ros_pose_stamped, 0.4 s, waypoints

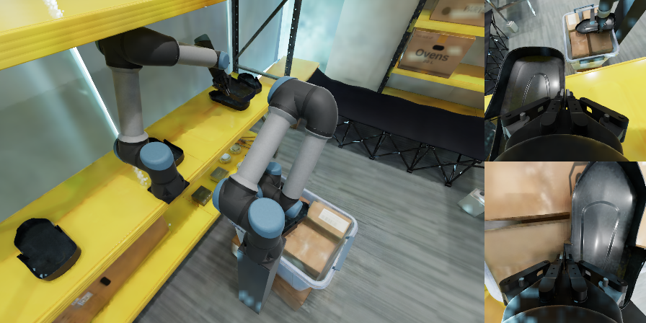R 248 -176 -176, -12 -14 -98, -24 -96 16, 3. L 576 315 200, 3 -49 -87, -97 21 -15, 4. Camera -351 -385 848, 58 38 -72, 54 -84 0
right_pose: {position: {x: 0.2481, y: -0.1762, z: -0.1758}, orientation: {x: 0.988, y: -0.126, z: -0.051, w: 0.076}}
right_gripper: {position: 0.0027}
left_pose: {position: {x: 0.5757, y: 0.3153, z: 0.1997}, orientation: {x: 0.591, y: -0.766, z: 0.208, w: 0.142}}
left_gripper: {position: 0.0038}

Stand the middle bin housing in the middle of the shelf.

right_pose: {position: {x: 0.2161, y: -0.0960, z: -0.0395}, orientation: {x: 0.995, y: 0.043, z: -0.034, w: 0.083}}
right_gripper: {position: 0.0000}
left_pose: {position: {x: 0.5758, y: 0.3153, z: 0.1999}, orientation: {x: 0.591, y: -0.766, z: 0.208, w: 0.142}}
left_gripper: {position: 0.0000}
